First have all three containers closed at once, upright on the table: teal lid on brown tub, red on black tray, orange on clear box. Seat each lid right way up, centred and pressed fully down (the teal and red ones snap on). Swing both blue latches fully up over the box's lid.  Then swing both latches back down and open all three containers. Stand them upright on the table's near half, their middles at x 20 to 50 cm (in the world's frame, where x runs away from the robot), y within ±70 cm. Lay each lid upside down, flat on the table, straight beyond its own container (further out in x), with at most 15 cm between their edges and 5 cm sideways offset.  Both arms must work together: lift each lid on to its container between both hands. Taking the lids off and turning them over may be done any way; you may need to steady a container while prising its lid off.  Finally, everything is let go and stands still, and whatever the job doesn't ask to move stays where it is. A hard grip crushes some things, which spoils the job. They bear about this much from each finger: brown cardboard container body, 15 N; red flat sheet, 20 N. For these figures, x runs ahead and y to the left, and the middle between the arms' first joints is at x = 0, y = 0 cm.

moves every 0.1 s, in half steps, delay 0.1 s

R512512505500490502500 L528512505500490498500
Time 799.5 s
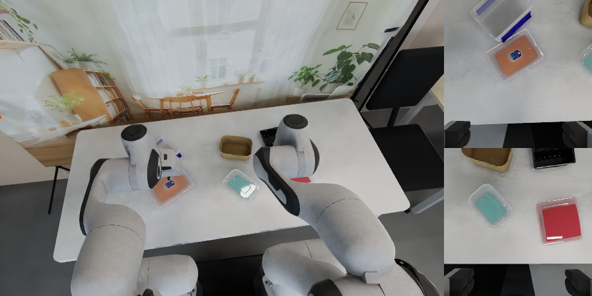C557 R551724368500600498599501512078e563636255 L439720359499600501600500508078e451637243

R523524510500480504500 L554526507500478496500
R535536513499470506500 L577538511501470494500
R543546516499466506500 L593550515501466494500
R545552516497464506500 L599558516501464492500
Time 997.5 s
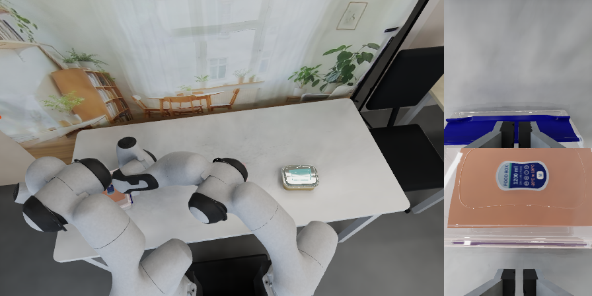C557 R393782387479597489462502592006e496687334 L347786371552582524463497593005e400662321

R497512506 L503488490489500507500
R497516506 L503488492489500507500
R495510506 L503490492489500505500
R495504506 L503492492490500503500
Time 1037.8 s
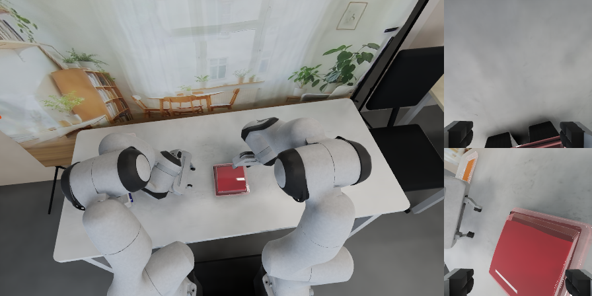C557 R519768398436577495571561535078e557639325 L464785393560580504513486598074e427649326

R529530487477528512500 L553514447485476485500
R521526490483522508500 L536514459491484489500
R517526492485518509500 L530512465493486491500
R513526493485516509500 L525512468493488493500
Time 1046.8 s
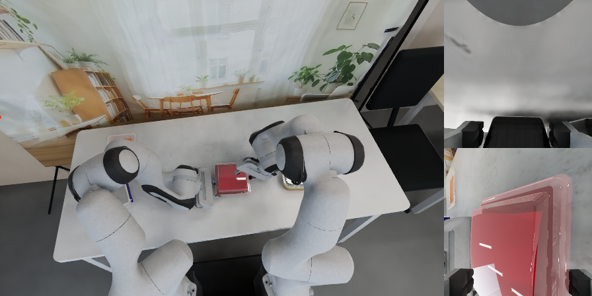C557 R521784395429570495570571504078e560647338 L494795382584554507491501600056e416667338

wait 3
R498502500500504498500
R498504502500506498500
R498498502500506498500
R496494502
R496490502
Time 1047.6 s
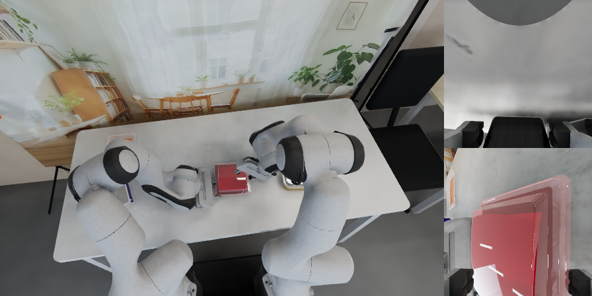C557 R521784395429570496570571503078e560647338 L494795382584554507491501600056e416667338

R496486500
R496484498501504506500
R494480495501502512500
R494478495500502520500
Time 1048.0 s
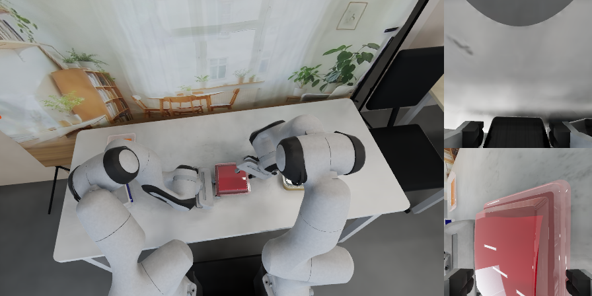C557 R521782396429570497570571503078e560646337 L494795382584554507491501600056e416667338

R494474495500502526500
R494474495501502530500
R498476500503502530500
R498478502505502533500
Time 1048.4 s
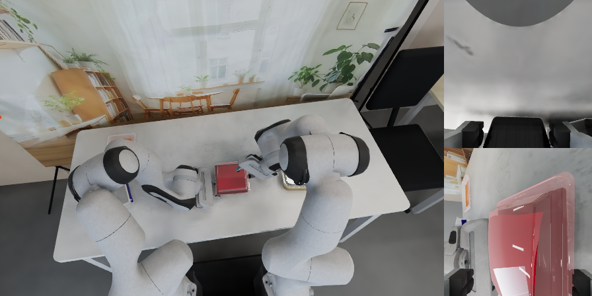C557 R520778395421561495561579500078e563646336 L494795382584554507491501600056e416667338

R496480504505502537500
R493480505504502539500
R491484507504502539500
R493498511505502529500
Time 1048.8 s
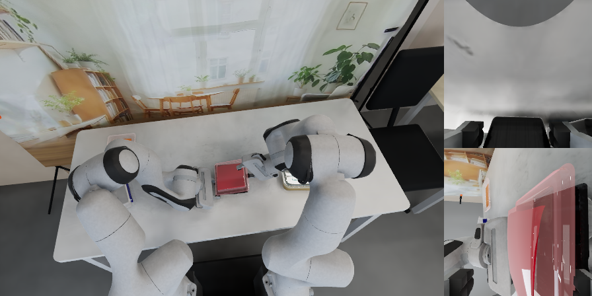C557 R520773394412547495547588499078e566646336 L494795382584554507491501600056e416667338

R495510512504502518500
R495516512505502511500
R495516512505502507500
R495514512506502505500
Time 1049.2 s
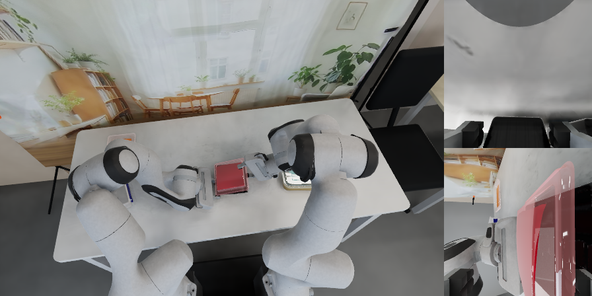C557 R520772394408539495539592499078e568647338 L494795382584554507491501600056e416667338

R495514512506502505500
R495512510
R497510506
R498506504
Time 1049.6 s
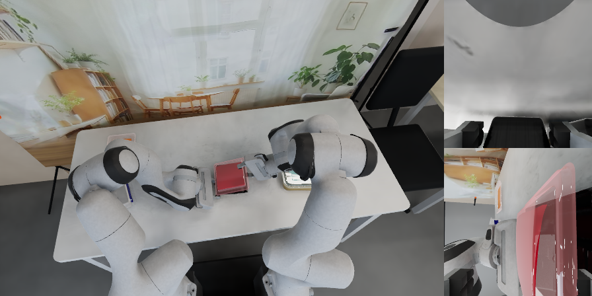C557 R519773395408538497538593501078e568648339 L494795382584554507491501600056e416667338

hold
hold
R500496498
R500496498
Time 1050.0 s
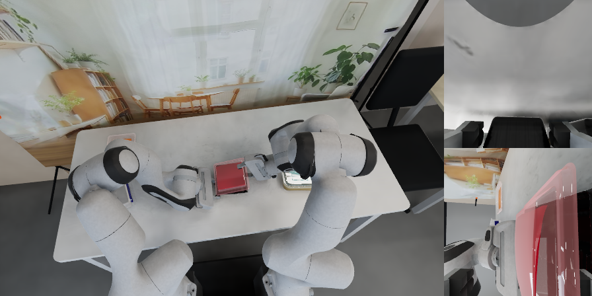C557 R519774395407537497537593501078e569649340 L494795382584554507491501600056e416667338

hold
hold
hold
hold
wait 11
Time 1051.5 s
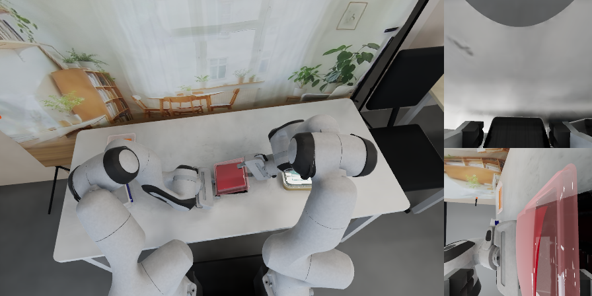C557 R519773395407537497537593502078e569649340 L494795382584554507491501600056e416667338

hold
hold
hold
R502494500499500512484
R502486500498500526484
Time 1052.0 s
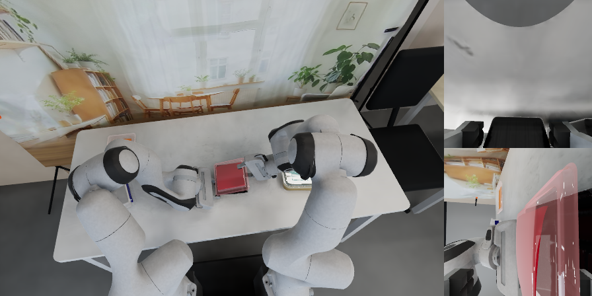C557 R519773395407537497537593502072e569649339 L494795382584555507491501600056e416667338

R502480502499500534482
R502484504498500538491
R497492506501500532476
R491496509501500528493
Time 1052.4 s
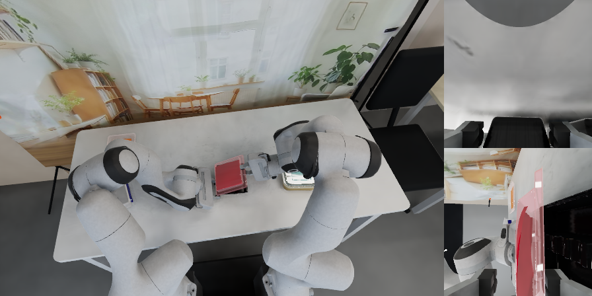C557 R519769394403526497526597500038e572649339 L494795382584555507491501600056e416667338

R485498511502500524477
R481496512504500522493
R483502514504500516492
R489506515505500511508
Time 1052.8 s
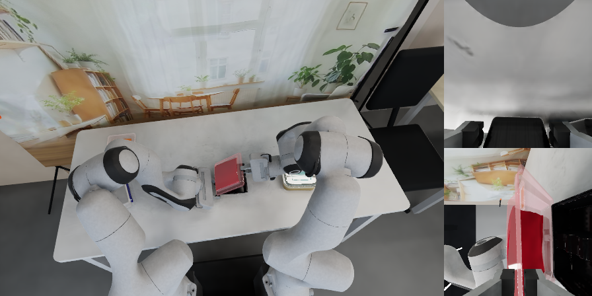C557 R518766393401515496515599498008e574651341 L494795382584555507491501600056e416667338

R493510513503500508492
R495510514503500506492
R497510514503500506500
R497512514503500506500
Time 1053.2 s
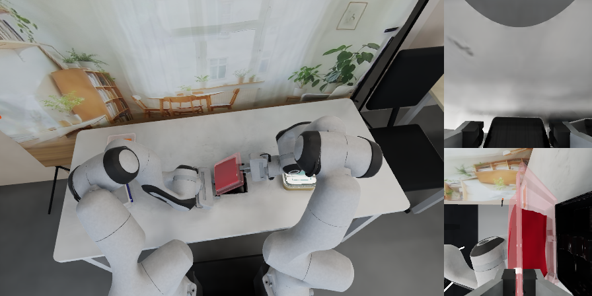C557 R517765393401513496513599499006e574652341 L494795382583555507491501600056e416667338

R497512512503502506500
R497510508
R498508504
R496506502
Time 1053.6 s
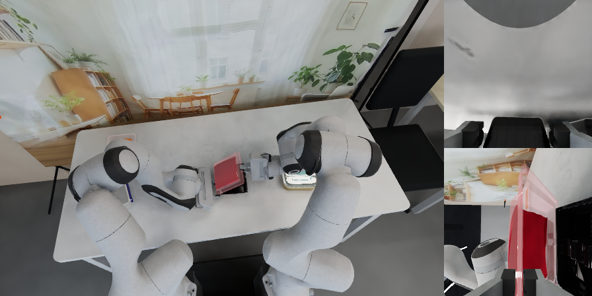C557 R518766395401511497511599500006e575654343 L494795382583555507491501600056e416667338

R494502501
R492500499
R494500499
R494500499
R494500499
R494502499
R494502497
R494502497
R494502497
R494502497
R494502497
R494502497
R496502498
R496502498
R496502498
R496502498
R496502498
R496502498
R496502498
R496502498500498498510
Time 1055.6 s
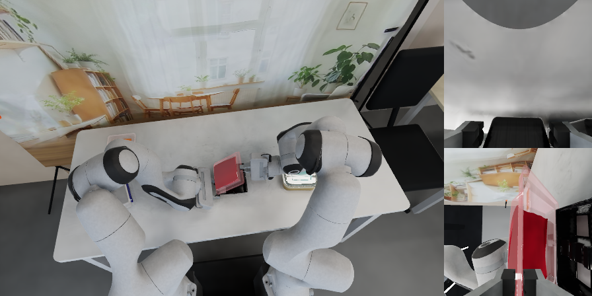C557 R518767395400509497509600500006e576654344 L494795382583555508490501600055e415667338

R496502498500498498510
R496502498498498498506
hold
hold
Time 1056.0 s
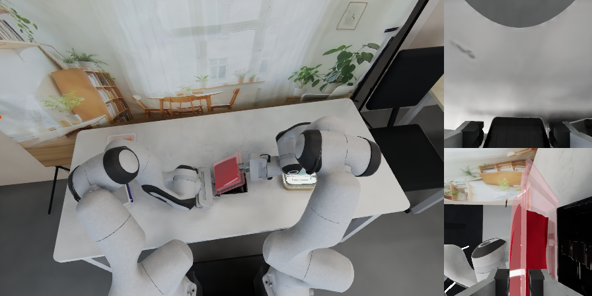C557 R516767395400509497509600500016e576655344 L494795382583555508490501600055e415667338

R504500502
R504500500500500496491
R504498500500500498491
R504498498
